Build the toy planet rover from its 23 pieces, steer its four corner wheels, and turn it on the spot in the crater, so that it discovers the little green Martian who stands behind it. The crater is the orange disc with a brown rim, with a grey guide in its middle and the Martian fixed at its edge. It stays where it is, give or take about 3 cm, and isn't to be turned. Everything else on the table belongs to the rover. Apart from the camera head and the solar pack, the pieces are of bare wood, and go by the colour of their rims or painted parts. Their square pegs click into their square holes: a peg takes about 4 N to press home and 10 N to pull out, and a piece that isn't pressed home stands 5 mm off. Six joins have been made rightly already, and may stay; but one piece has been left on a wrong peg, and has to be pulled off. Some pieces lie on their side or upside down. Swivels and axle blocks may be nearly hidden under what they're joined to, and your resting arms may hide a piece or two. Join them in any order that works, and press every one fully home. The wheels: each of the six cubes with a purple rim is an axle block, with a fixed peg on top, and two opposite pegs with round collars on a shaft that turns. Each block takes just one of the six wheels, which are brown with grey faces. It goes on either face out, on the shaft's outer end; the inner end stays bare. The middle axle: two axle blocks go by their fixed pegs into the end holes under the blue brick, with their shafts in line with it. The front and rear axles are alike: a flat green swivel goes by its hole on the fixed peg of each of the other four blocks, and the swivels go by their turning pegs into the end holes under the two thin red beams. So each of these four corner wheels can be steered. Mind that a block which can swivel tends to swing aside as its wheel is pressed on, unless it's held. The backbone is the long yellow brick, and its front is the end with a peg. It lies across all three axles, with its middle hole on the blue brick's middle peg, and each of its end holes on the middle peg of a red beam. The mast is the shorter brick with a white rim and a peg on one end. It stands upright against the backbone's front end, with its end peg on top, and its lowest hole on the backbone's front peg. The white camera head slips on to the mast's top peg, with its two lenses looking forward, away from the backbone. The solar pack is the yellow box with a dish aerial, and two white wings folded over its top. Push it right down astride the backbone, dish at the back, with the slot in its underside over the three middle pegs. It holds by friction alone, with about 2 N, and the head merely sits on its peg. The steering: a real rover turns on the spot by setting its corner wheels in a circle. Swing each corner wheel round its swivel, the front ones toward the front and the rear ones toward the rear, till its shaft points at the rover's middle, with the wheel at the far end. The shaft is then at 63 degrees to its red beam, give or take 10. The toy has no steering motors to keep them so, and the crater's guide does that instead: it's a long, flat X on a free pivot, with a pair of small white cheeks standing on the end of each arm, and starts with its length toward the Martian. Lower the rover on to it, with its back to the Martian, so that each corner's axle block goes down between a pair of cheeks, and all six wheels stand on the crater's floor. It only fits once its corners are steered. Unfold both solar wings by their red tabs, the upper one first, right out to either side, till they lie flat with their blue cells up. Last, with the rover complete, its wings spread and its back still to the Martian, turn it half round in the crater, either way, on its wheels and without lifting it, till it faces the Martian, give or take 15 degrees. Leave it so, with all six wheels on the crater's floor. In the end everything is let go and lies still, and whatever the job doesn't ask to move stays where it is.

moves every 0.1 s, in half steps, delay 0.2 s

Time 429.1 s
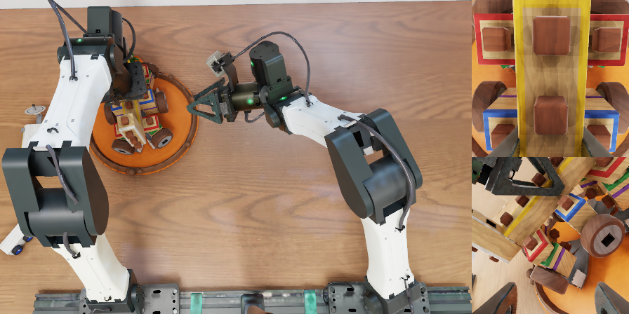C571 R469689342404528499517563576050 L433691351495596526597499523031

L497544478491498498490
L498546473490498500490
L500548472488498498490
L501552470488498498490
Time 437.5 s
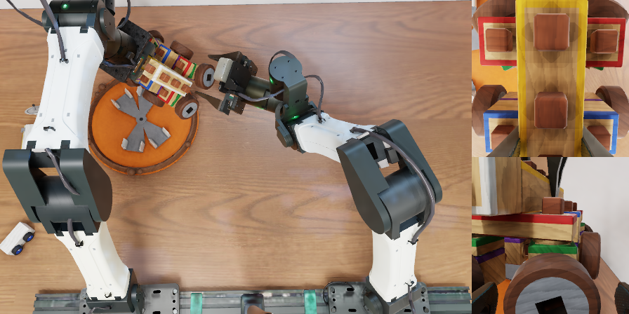C571 R476678354409513539533464587075 L446674359523592532553461575031

hold
hold
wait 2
R500500500501498498460
R500500500501498498460
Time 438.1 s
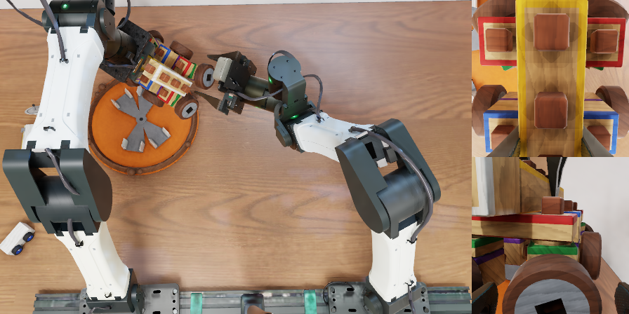C571 R476678354409513539533464587075 L446674359523592532553461575031

R500500500501498498460
R502498501503500500460
R502500501503500500460
R503500500503500500460
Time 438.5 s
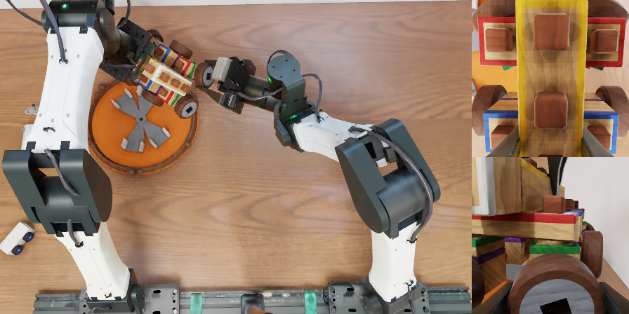C571 R475678354409513539532465588052 L446673359522592532553461575031

hold
hold
hold
hold
